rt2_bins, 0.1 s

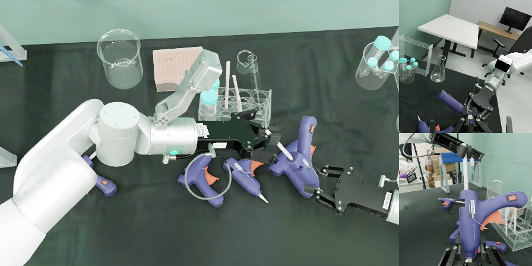R 409 -138 163, 39 92 -10, 92 -39 0, 29. L 442 -50 290, 10 -96 -26, -91 -19 36, 6. Camera 68 78 1071, 44 -1 -90, -2 -100 0

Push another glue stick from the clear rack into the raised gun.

0 128 128 128 128 128 128 255 127 125 123 128 128 128 255
